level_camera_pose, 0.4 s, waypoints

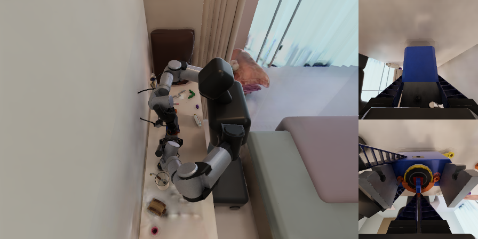R -5 994 671, 26 96 1, -2 0 100, 8. L -49 1036 635, -1 70 71, -100 0 -1, 76. Camera 1118, 0 79 61, 100 0 0
R499748418526596501498500600008 L488759409499570571400500499076

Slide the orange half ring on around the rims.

R497748418526597501499500600000 L488759409499570571400500499035
